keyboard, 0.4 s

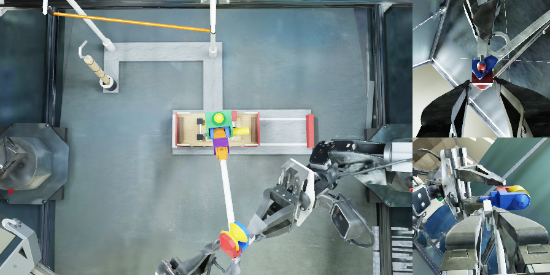R 59 511 -104, -70 -44 -57, -6 -75 66, 9. L 17 468 -122, 49 -28 82, -65 51 57, 25. Camera 857, -2 100 8, 100 2 0

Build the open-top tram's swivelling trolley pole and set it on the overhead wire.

R> a3 r2 s1 x9 L> a1 r1 s1 x25
